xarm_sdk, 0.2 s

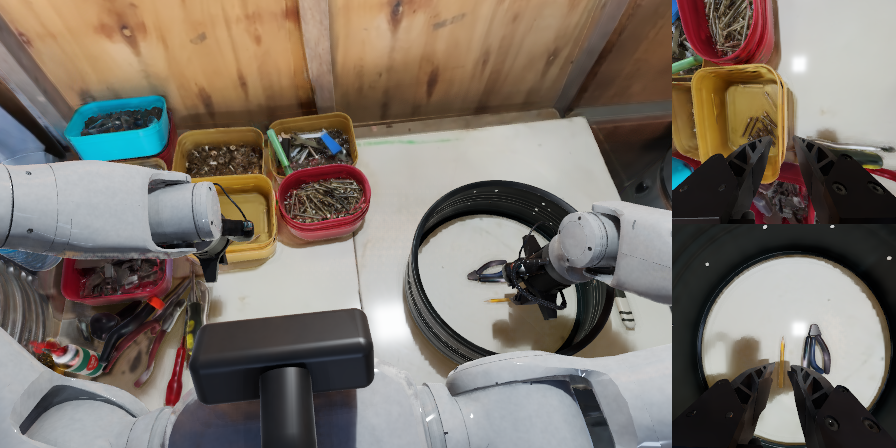R 240 -398 74, 6 15 -99, 100 -3 5, 22. L 359 150 131, 26 0 -97, -97 -2 -26, 26. Camera -8 -31 888, 46 -4 -89, -9 -100 0
right.set_servo_cartesian([240.1, -398.2, 73.6, 176.9, -9.0, 88.5])
right.set_gripper_position(242)
left.set_servo_cartesian([358.7, 149.6, 130.8, -165.1, -0.2, -89.0])
left.set_gripper_position(280)

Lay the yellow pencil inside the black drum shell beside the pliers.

right.set_servo_cartesian([241.1, -401.1, 128.2, 176.7, -8.4, 88.7])
right.set_gripper_position(248)
left.set_servo_cartesian([353.0, 167.3, 175.6, -166.1, 0.0, -89.5])
left.set_gripper_position(285)
